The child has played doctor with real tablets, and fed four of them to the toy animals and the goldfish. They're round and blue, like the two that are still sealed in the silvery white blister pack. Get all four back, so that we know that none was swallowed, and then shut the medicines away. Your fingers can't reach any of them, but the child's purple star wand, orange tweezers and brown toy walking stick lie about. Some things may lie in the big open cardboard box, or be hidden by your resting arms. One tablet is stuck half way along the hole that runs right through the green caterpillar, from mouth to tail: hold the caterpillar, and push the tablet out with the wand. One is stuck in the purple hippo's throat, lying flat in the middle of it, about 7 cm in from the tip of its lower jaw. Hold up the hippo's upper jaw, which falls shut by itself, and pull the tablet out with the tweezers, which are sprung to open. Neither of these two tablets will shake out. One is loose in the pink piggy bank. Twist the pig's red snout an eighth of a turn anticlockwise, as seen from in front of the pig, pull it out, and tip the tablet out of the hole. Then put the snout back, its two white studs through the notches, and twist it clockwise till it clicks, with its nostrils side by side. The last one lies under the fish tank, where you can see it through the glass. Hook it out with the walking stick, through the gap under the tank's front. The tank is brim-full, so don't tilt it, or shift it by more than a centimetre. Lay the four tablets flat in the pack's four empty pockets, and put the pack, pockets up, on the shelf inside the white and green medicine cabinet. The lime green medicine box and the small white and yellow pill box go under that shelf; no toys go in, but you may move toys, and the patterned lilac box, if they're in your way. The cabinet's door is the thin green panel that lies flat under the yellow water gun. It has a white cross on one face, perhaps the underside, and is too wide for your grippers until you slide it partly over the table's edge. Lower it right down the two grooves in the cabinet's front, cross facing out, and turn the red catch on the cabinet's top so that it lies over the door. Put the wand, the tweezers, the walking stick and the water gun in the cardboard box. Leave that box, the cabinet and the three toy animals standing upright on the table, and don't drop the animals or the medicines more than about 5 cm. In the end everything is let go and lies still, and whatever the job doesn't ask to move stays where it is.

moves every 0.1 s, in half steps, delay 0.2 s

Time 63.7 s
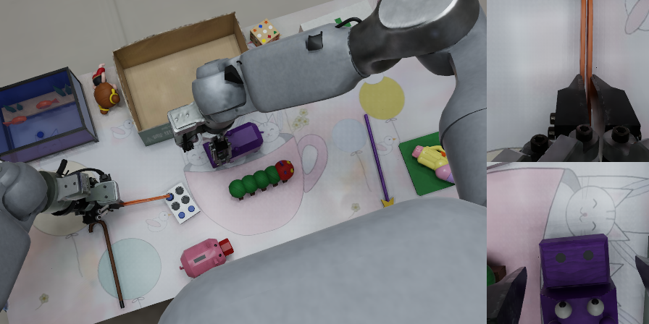C575 R478783331488599494458501591070e560651335 L432794301540591506518498402006e396677221

L492496506
L494496507
L494494507
L494494507
L494496507
L494496507
L494494507
R522498495500512500500 L503476528504498501494
R542494490501522502500 L512458550508496502494
R558498484500526502500 L519444565510496502494
R559498478498526501490e548480506 L520444567508496502494
R558496482500524500490e537472507 L523448565507498504494
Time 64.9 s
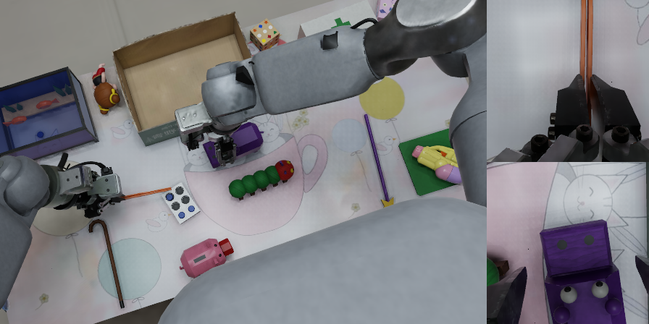C575 R484782330485599496470499595070e567651335 L434789307539592509521501402006e396677223

R563496487502522499492 L522448567510498502494
R563498487500524500492 L525450566510496502494
R562500483498526500494 L522454567507496504494
R558500482500526500495e549490494 L526454568508498502494
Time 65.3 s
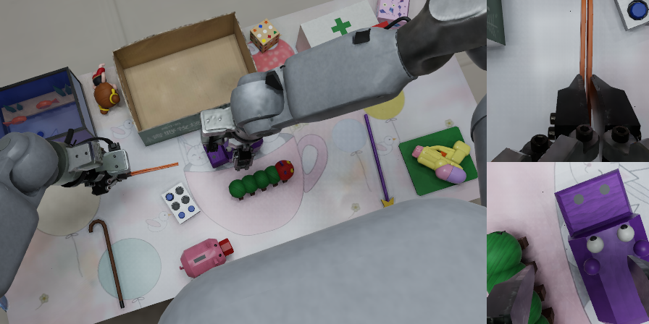C575 R493781328484599500485498599060e575648335 L438782317537592513523505403006e396677226

R557500479500524500493e545488493 L525458572510496502494
R563500481500524500494 L522464569509494504494
R562500485500524500500 L526464570509496504494
R559502480498526501493e546490489 L525470574509496504494
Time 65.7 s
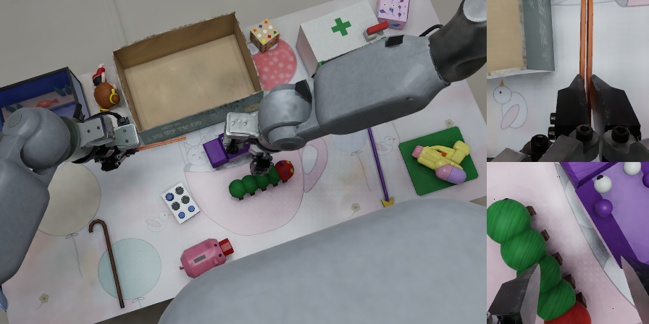C575 R503780326483599503503497600052e585647333 L443775329534592519525510404006e398678232

R555502479500526502494e537482493 L527478575510496502494
R562502485502524500495 L527484573508496502494
R562502483500524500493 L521492571507496504494
R563506481498526500494e538488487 L523496574509494504495
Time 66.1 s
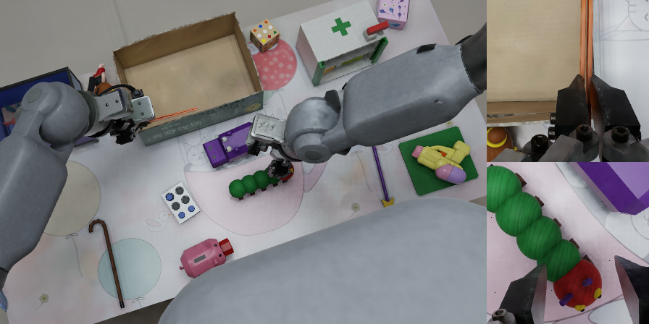C575 R514780323482598508524497597044e595646331 L450770345531592526528517405006e403681241

R559504480498526500495e532486489 L524500570507494504494e539518543
R560504482500524500493 L524504568507496504494
R560506482500526500494 L523506574507494504495
R563510479498526500500 L519508573507494504495
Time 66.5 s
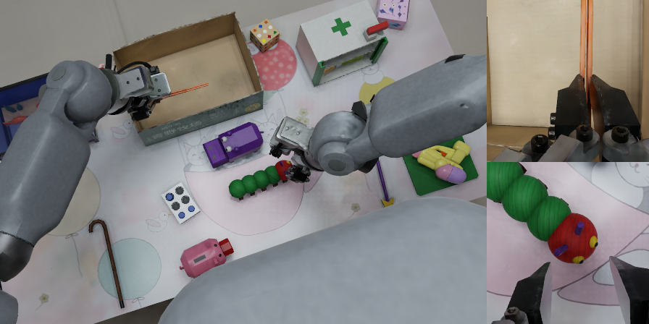C575 R523780321483598510539497592038e602644328 L455770357528591531529522407006e409684249

R566510475500528500493 L515532555505496503495
R572510477500532500494 L507556539503496503495
R558510475498524501500 L500554518
R556510481500524502500 L496556507
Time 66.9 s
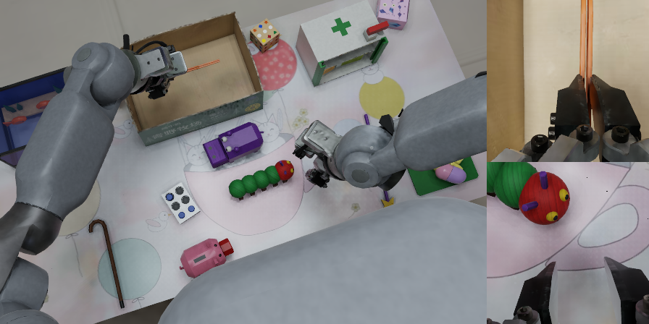C575 R536781318485598515559497581029e612644322 L461776370525590537532528409006e419686258

R560512482500528500500 L493564504
R559512478498524500500 L492560498
R556512481500524500500 L491564494
R563514481500528502500 L494570499
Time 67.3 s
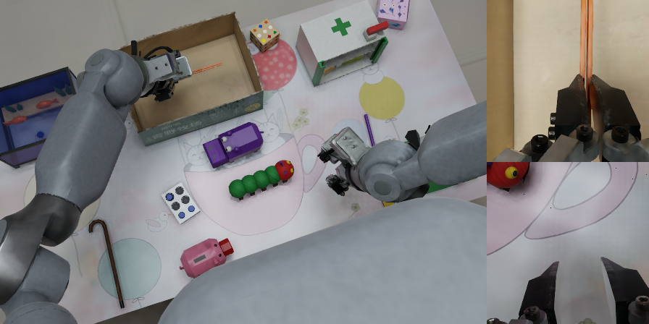C575 R545782316486597518571497571028e618644317 L461786371525590537532528410006e424688261

R557514479498524500500 L495562495
R563514479498526500500 L491548494
R569516480500532502500e537500458 L490538500
R559514480500524500500e532502465 L491524502
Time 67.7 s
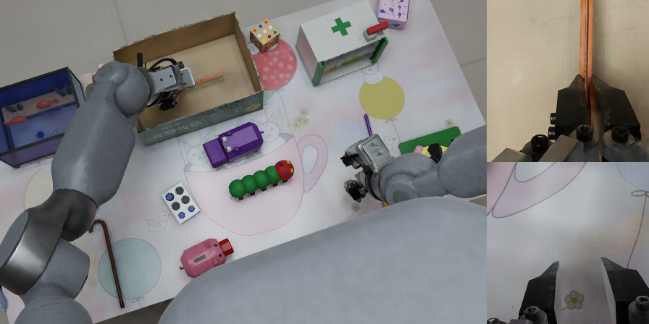C575 R556785313488597521583499555028e625644311 L461799371525590536532528410006e430689264

R561516480500524500500 L493506504501500502525
R566518484500532500500 L492496506502500500525
R562518485499524498500 L497494505502500500520e488490505
R553516485500520500500 L493468502500498500507e467488494
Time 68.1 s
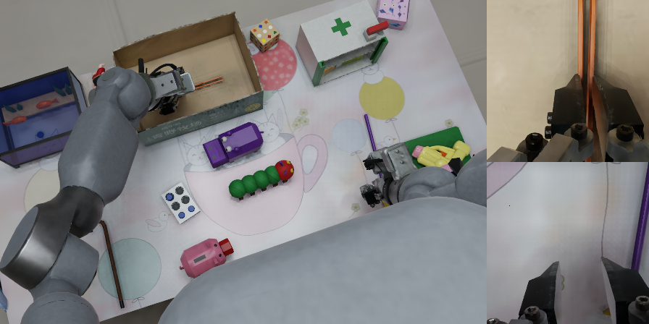C575 R567787310491597523593500537028e629643305 L461802370524590536532528409023e431689265

R555516485501526502500 L489438503
R565516481500526498500 L495426513
R540510487499512498500 L503422513
R516504496 L501424511
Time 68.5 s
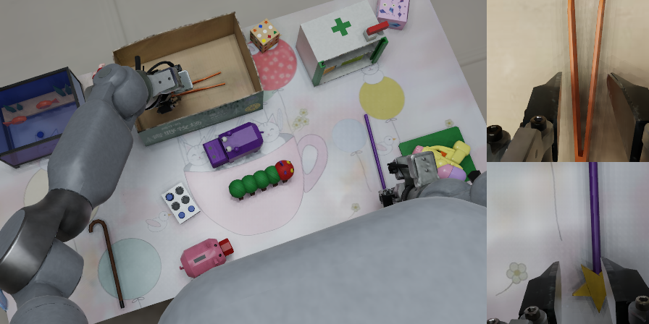C575 R576790308493597525597501523028e632643302 L460796369524590536533527409029e427688263

R506502501 L497428512
R506502500 L499452512
R506502500 L498460510
R506502500 L493464504
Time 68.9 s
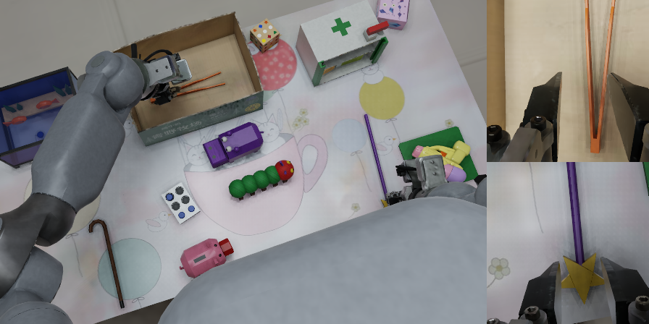C575 R578790307495597525598500520028e633643301 L461784370524590536532528409029e421686261

R506502500 L492462508
R506502500 L494466509
R504502499 L496472507
L494474507
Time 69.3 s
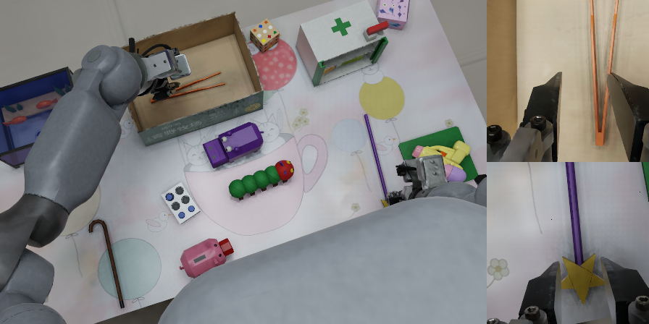C575 R578790307495597525598500520028e633643301 L461778370524590536532528409029e418685260

L492476506
L492476506
L492478506
L494482507
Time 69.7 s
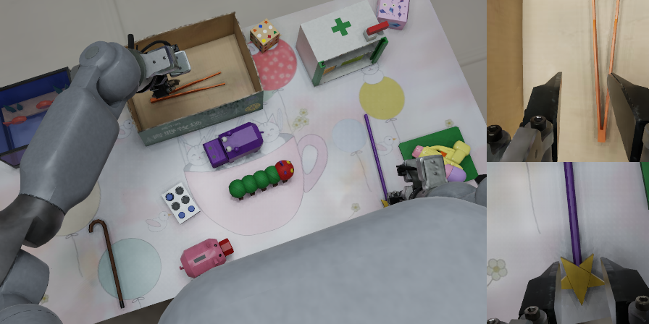C575 R579790307495597525598500520028e633643301 L461775370524590536532528409029e417684260

L492488506
L492492506
L493492504
L493492504
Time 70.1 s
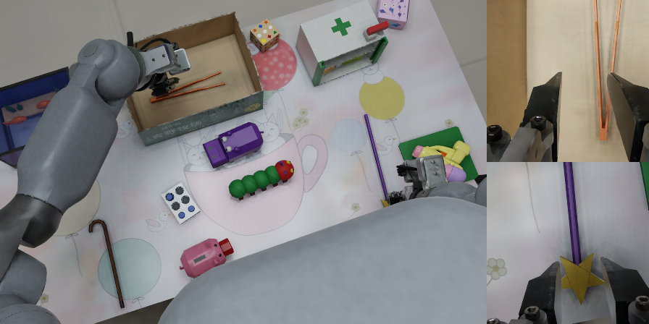C575 R579791307495597525598500520028e633643301 L461773370524590536532528409029e416684260

L493494504
L492494506
L492494506
L493494504
L493494504
L493494504
L493494504
L493494504
L493494504
L495496505
L497496503
hold
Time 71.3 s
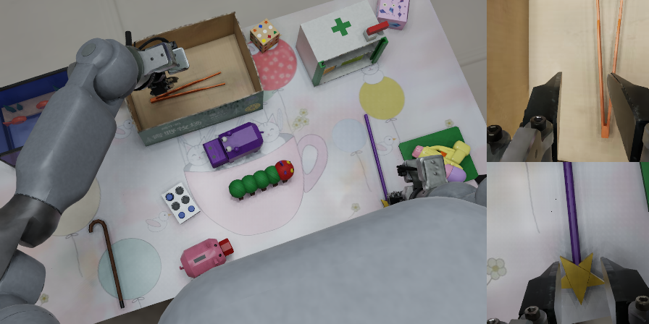C575 R579791307495597525598500520028e633643301 L460773371524590537532528410029e416684260

hold
L515496475497500497509
R498500500 L531494450495500497509
R496500499 L543494435493500494507
R496500499 L537498452495502495500
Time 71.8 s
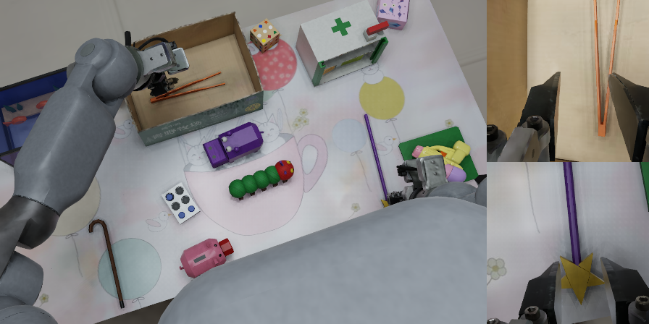C575 R579791307495597525598500520028e633643301 L462771367525590535534526410036e415684258

R496500499 L534498453495502497509
R496500499 L537500443493500496508
R496500499 L546500431491500494506
L533502451495500495500e508520467
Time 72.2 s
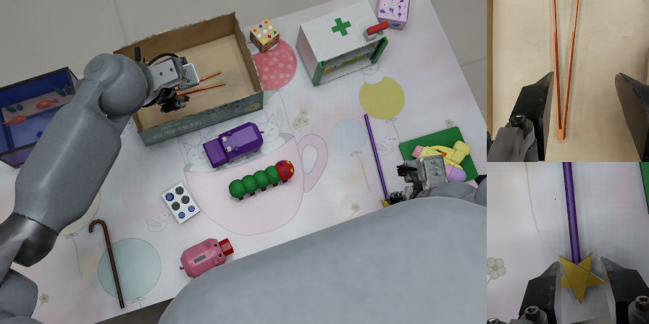C575 R579791307495597525598500520028e633643301 L469770357527591532534521409043e414686252

L533506452495500495510e511522466
L541508444493500494510
L548508434491500494507
L531508452495500497500
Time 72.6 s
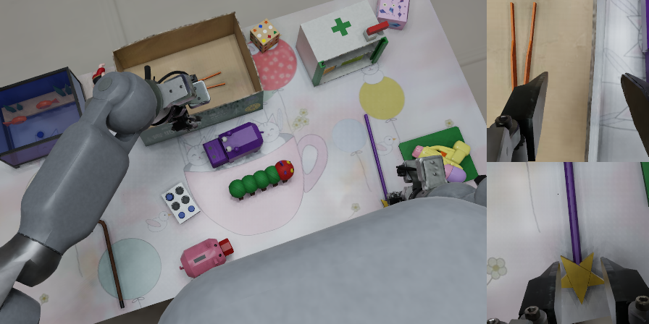C575 R579791307495597525598500520028e633643301 L476771347530591528535516408052e414689246

L531512452495500497508
L537516443493500496507e517522463
L544522431491500494506e522526454
L536514453495500495500
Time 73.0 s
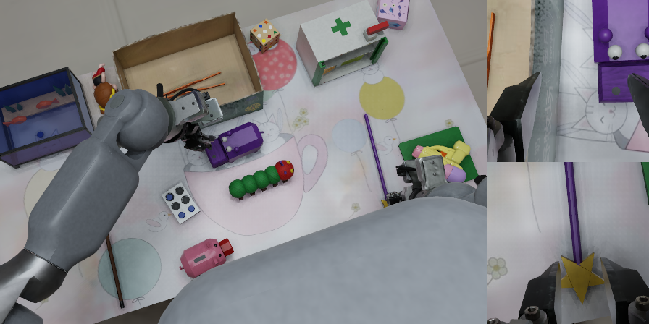C575 R579791307495597525598500520028e633643301 L481773337532592524536512407059e415691241

L533516457495500495500
L535520449495500495500
L541528436493500494500
L533520452495500497500e525520465
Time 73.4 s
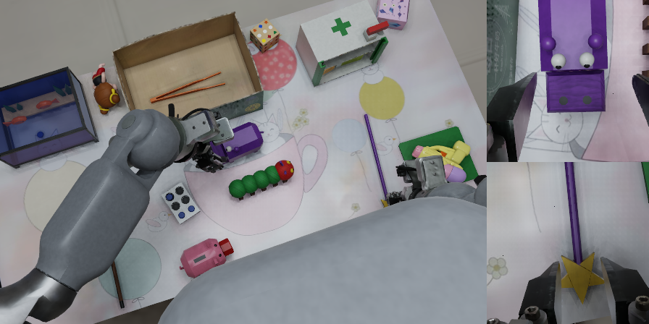C575 R579791306495597525598500520028e633643301 L488776327536591521537507407060e418695234

L524518461495500497500e529520468
L527514468495498495500
L524516469
L521514474497500497500
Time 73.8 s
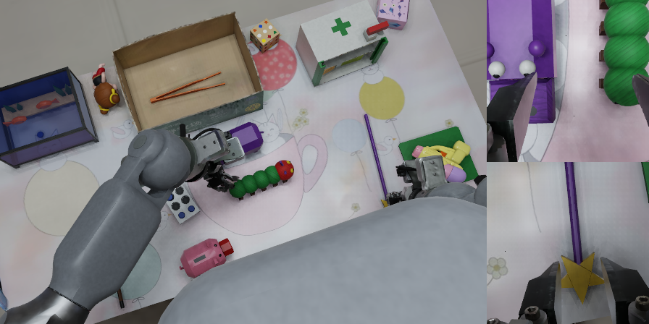C575 R579791306495597525598500520028e633643301 L493780319538591517537502407060e422697228

L518510478
L515508481e524512479
L515508481e528514478
L518506484497500497500
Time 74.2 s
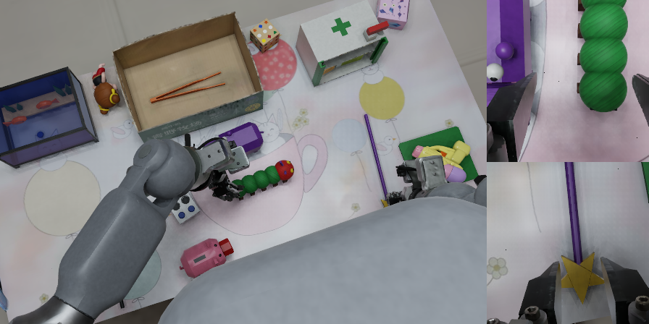C575 R579791306495597525598500520028e633643301 L495782315538591516537501407060e424698226

L512506486
L511506488
L509506488e525510482
L506504491e523510483
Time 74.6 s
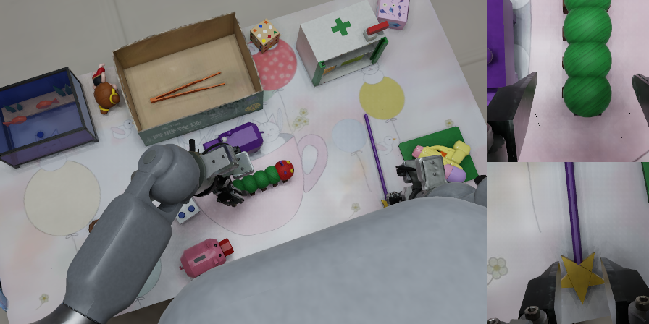C575 R579791306495597525598500520028e633643301 L497783313539591515537500407060e427700223

L509500496
hold
L504500499
L504500499
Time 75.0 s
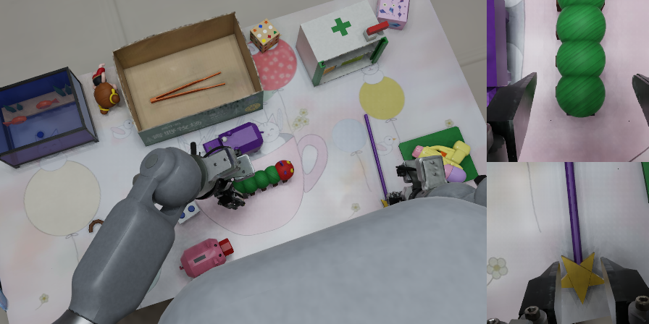C575 R579791306495597525598500520028e633643301 L497784312539591515537500407060e429701221

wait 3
R499522506 L508524502
R498540510 L511540505500500498500
R500538510 L508540500
R502532507502500500500 L505534497
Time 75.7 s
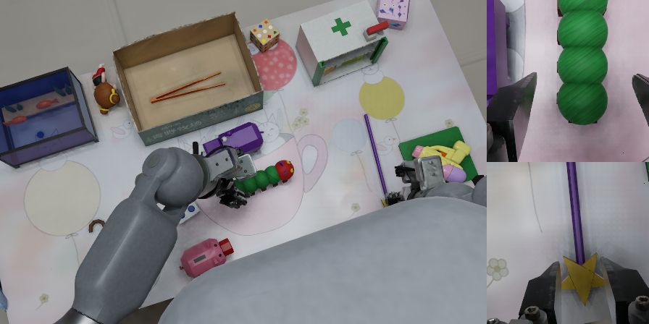C575 R578794307495597524598500520028e631645302 L499787313540590516537500407060e431702222

R502528507 L506528501e527510499
R505528505 L506526501e530510497
R502522507 L506522500
R503518505 L502520500
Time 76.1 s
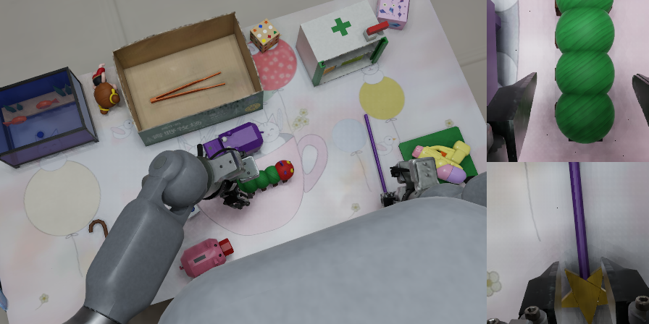C575 R578800308494597525598501520028e628650304 L501792313540590516537500407060e435703222

R503514505 L502514500
R503514505 L500514500
R503516505 L502514500
R503512503 L502512500
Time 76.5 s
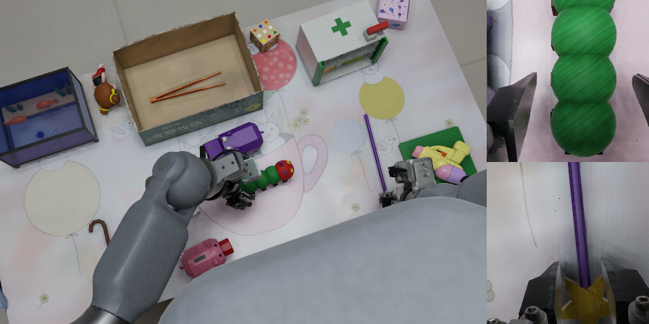C575 R577802309494597525598501520028e627652304 L501795313540590515537499407060e437704222

R503508503500500500482 L502506500500498500460
R501506502500500500482 L500502502500498500460
R501506502500500500477 L500502500500500500460
R501504502500500500487 L498502500500500500460
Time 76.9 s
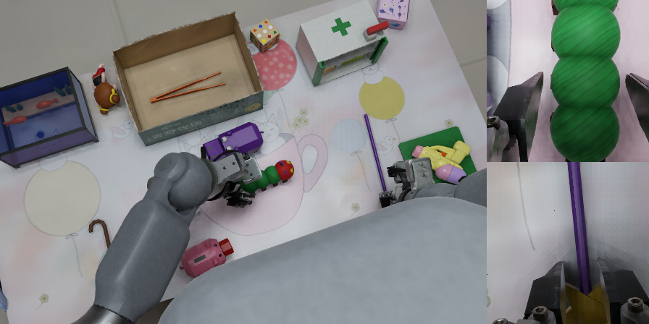C575 R577804309494597525598501520018e626653304 L502797313540590516538499407047e438704222

R503502503500500500494 L498502500498500500460
R503502503500500500494 L498502500498500500460
R503502503500500500494
R503502503
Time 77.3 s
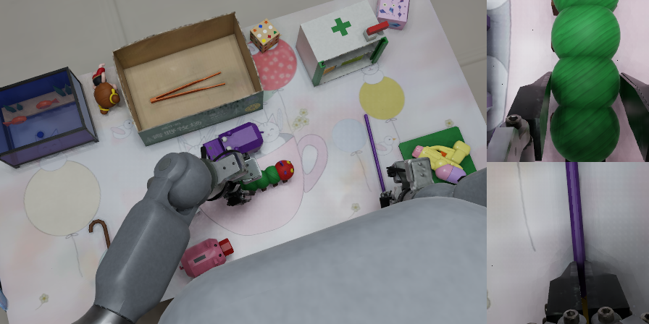C575 R577804309494597525598501520007e626653304 L502797313540590515538499407042e438704222

R503502503
R503502503
R503502503
R503502503
R503502503
R503502503
R503502503
R503502503
R503502503
R503502503
R503502503
R503502503
R503460503
R503420503
R500416515502486500494
R497434522500472500494
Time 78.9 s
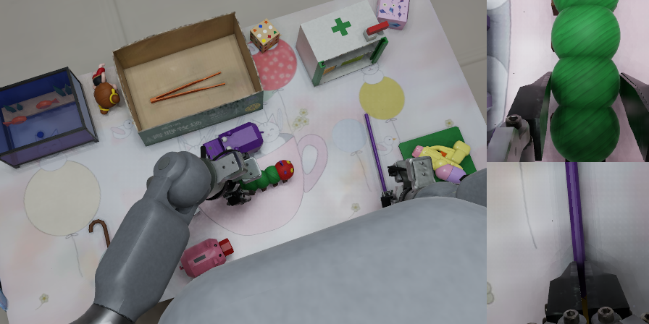C575 R578797309494597525598501520007e629649303 L502797313540590515538499407042e438704223

R499458529500466500494
R498474534502464500494
R500484531502462500494e516478485
R504488532502462499494e514480485
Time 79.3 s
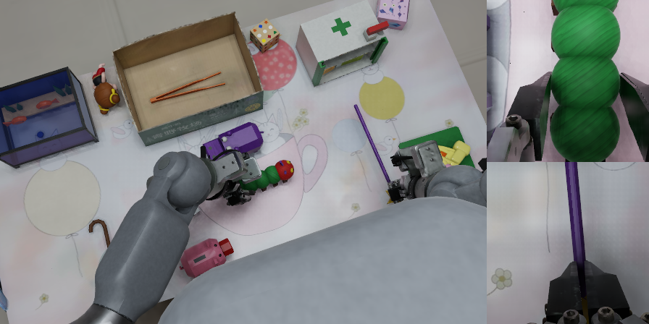C575 R576788313488597523590501543007e634639301 L502797313540590515538499407042e438704223

R507490537502464499494
R503492536500464498494
R504494540502462499494
R505494536502462499494
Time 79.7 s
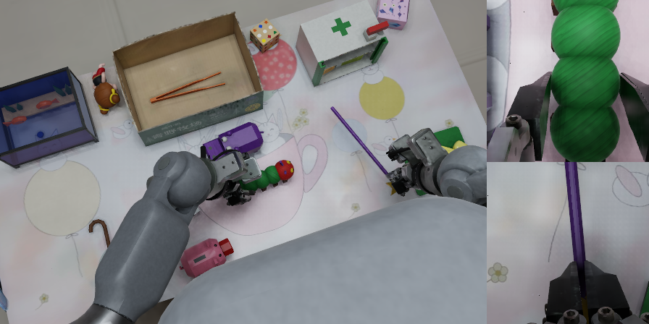C575 R574786318482597518575501566007e636635300 L502797313540590515538499407042e438704223

R510496535502464499494
R508496535502464499494
R508500535500462498494
R504500534500462498494
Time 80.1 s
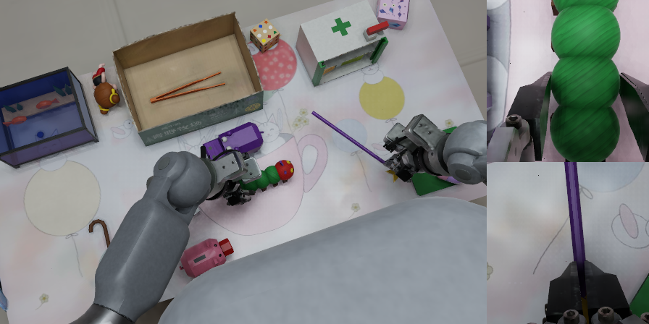C575 R574785323477596514556501583007e635634301 L502797313540590515538499407042e438704223

R503500538502462499494e494502507
R503500536502462499494e494504509
R503502536500464498494
R501504535500464498494
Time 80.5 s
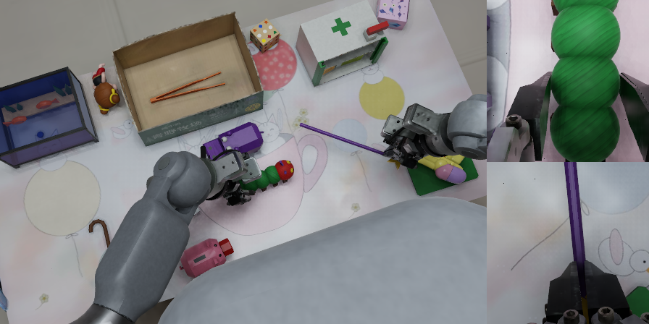C575 R573785329474596507527501596007e634633303 L502797313540590515538499407042e438704223

R501504537502462499494
R503506536502462499494
R503508536502462499494
R503510536500462498494
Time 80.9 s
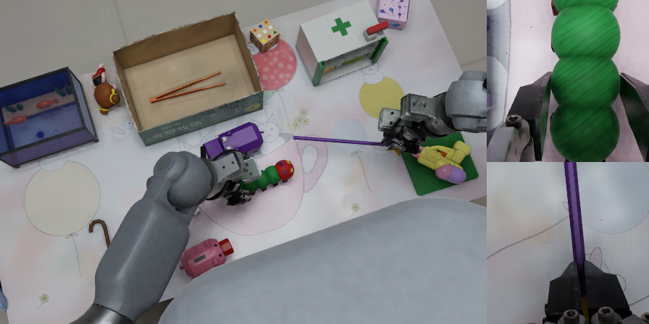C575 R572785335473596500500500600007e630634308 L502797313540590515538499407042e438704223

R504512534500462498494
R505516536502462499494e473520524
R508524527500474498494e477524517
R506530518500488498494
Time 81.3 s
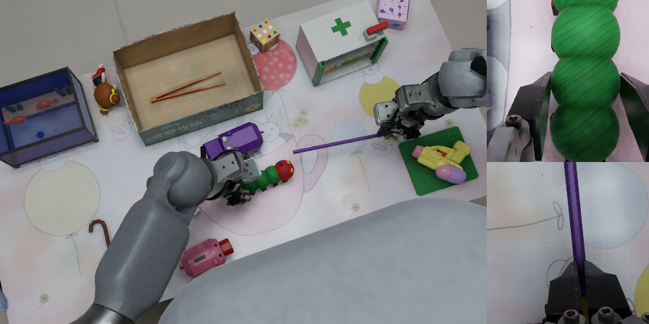C575 R571788340474596492471500596007e625637313 L502797313540590515538499407042e438704223

R507528506500494498494
R505524503500496498494
R507520504500496498494
R505518505500494498494
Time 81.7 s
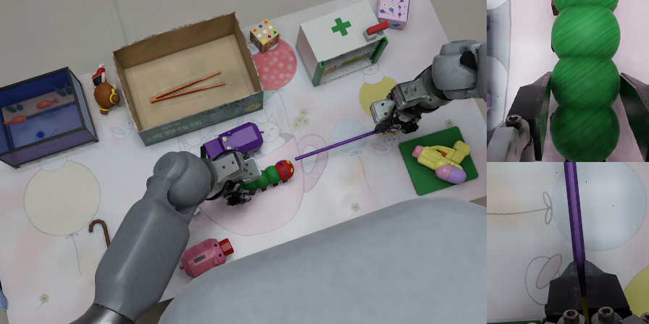C575 R571792343475596491466500594007e621641316 L502797313540590515538499407042e438704223

R507516504
R508518502500496498494
R510516500
R510510500
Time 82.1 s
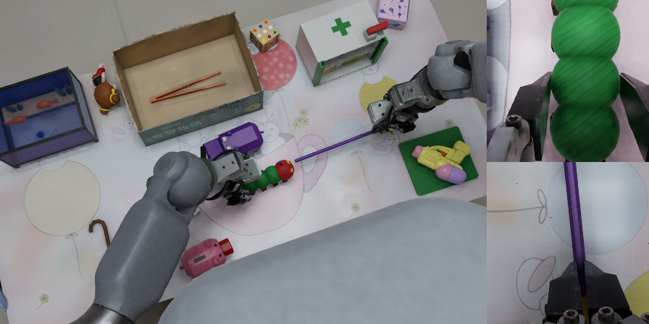C575 R571795344475596491463499593007e619643317 L502797313540590515538499407042e438704223

R508504500
R508502500
R506502500
R506502500
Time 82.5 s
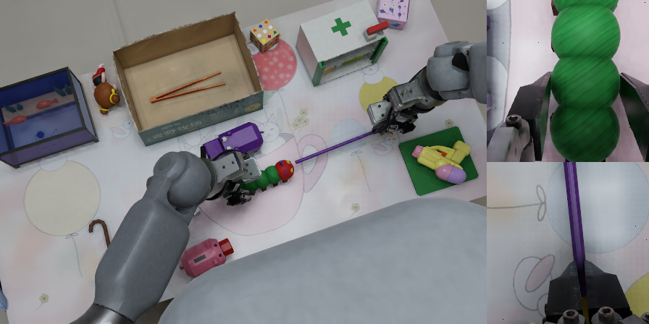C575 R571796344475596491462500593007e618643317 L502797313540590515538499407042e438704223

R506502500
R508502500
R508502500
R506502500
R506502500
R506502500
R506502500
R506502500
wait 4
R495502495498500500494
R492504490496500499494
R486502488
R486500490
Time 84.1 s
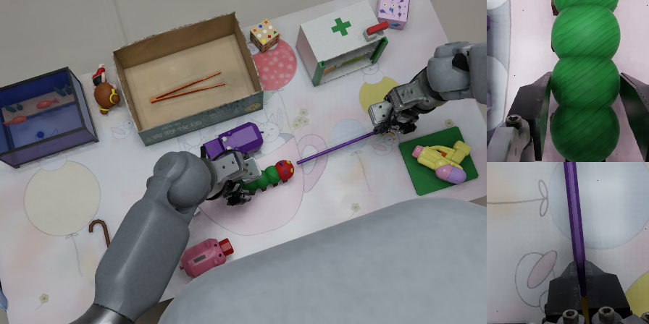C575 R571797343476597490462501593007e618644317 L502797313540590515538499407042e438704223

R484498492
R481498493
R479498495
R481498495
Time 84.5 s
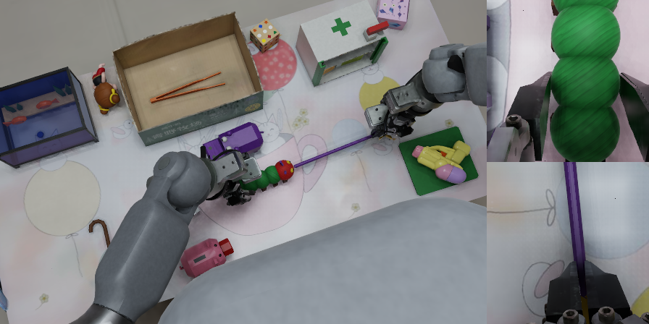C575 R570797341477597489462502593007e617644318 L502797313540590515538499407042e438704223

R484498496
R488498499
R488498499
R488498499
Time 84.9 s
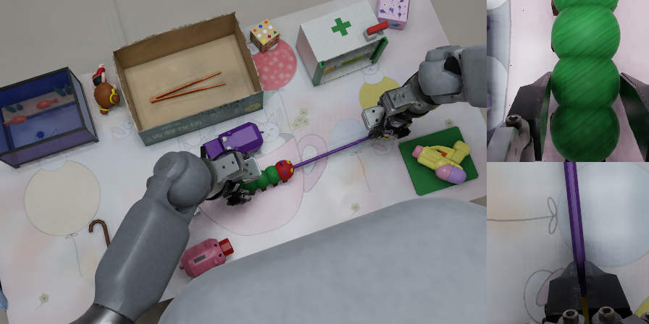C575 R569797341477597489462502593007e617644318 L502797313540590515538499407042e438704223

R488498499
R488496499
R490496500
R496498501
R499498504
R501498504
R501498504
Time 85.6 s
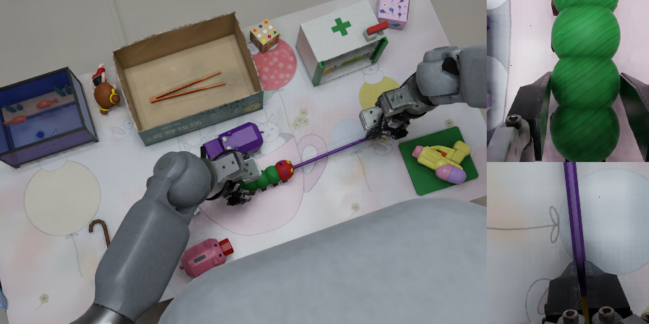C575 R567797340476596489462502593007e617644318 L502797313540590515538499407042e438704223

R501498504
R501498504
R501498504
R501498504
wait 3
R480500491
R459500483
R438500474
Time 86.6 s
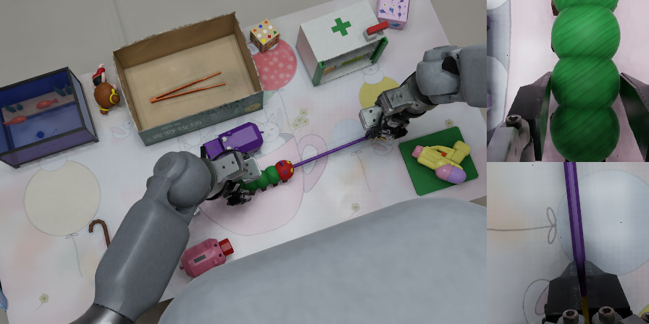C575 R567797341477597489462501593007e617644318 L502797313540590515538499407042e438704223

R435498473
R439498472
R441500473
R439500472
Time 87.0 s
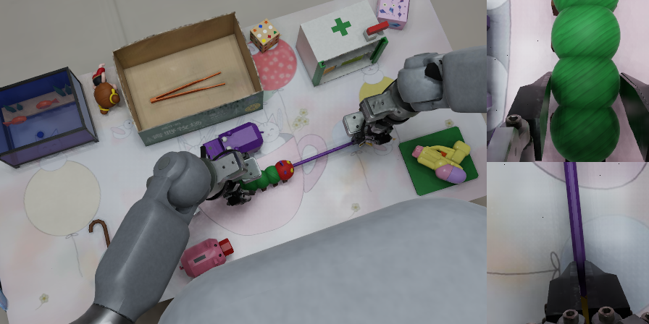C575 R556797336477597489463501593007e614646320 L502797313540590515538499407042e438704223

R436500469
R434500467e485524500
R438500468e486526499
R444500467
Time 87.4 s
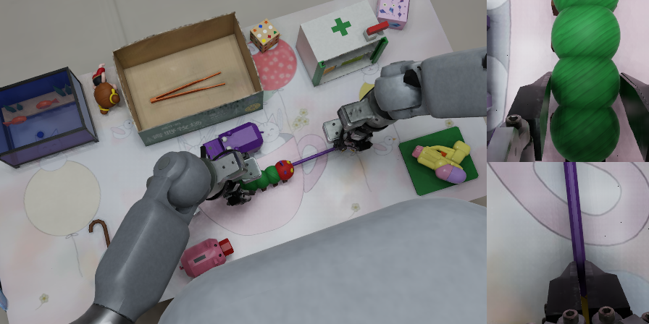C575 R546797333477597490463501593007e611648321 L502797313540590515538499407042e438704223

R450500471
R461500476
R466500479
R507502496
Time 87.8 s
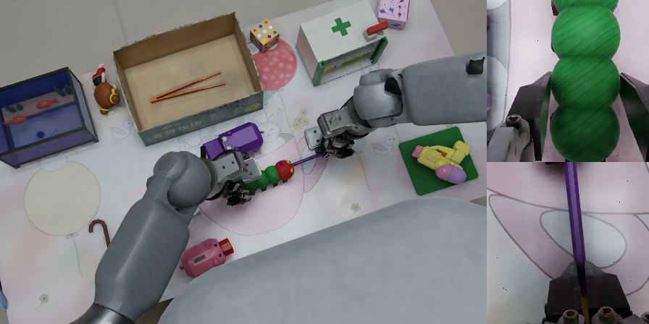C575 R537797330477597490463501593007e609651321 L502797313540590515538499407042e438704223

R543502509
R552504513
R562504517
R565502520
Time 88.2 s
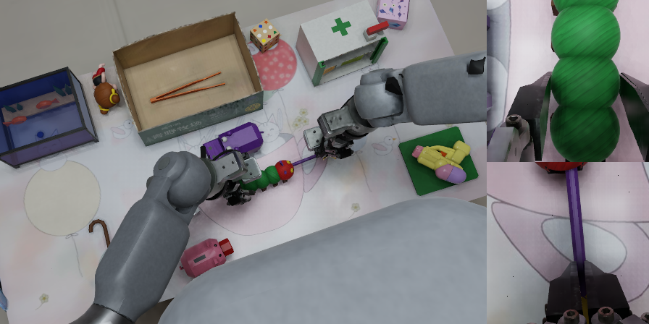C575 R540796330475596489462501593007e610650321 L502797313540590515538499407042e438704223

R560504517
R562504517e525498484
R563504520e526498480
R557504518
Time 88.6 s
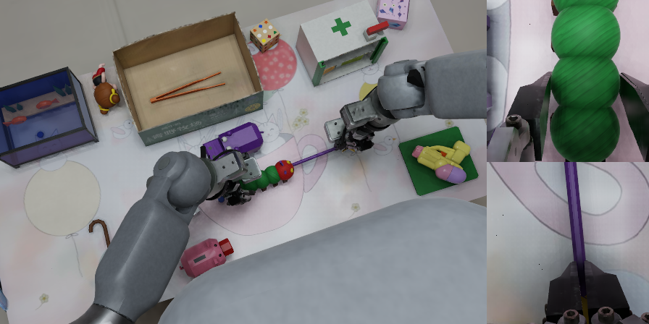C575 R550796334475596489461501592007e614648319 L502797313540590515538499407042e438704223

R553504517
R549502517
R557504518
R537504509
